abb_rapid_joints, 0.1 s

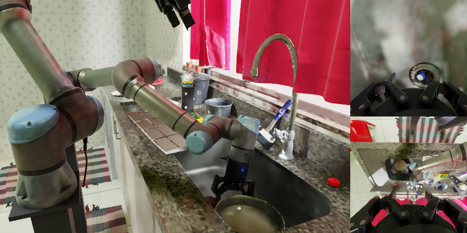R joints 44 -128 110 -95 -69 -40, 374 -363 602, 50 0 -86, 0 100 0, 88. L joints 37 -11 36 -113 -108 49, 558 -354 0, -26 -16 -95, 95 -21 -23, 88. Camera 127 -974 602, 32 88 -34, 94 -34 0
T_ROB_R: MoveAbsJ [44.2,-127.6,109.7,-95.0,-69.4,-40.5], vmax, fine, tool0;
T_ROB_R: g_MoveTo 87.6;
T_ROB_L: MoveAbsJ [36.9,-11.4,35.9,-112.9,-108.4,49.3], vmax, fine, tool0;
T_ROB_L: g_MoveTo 87.6;

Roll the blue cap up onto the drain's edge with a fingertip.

T_ROB_L: MoveAbsJ [36.6,-12.9,37.7,-113.1,-108.6,49.2], vmax, fine, tool0;
T_ROB_L: g_MoveTo 87.4;
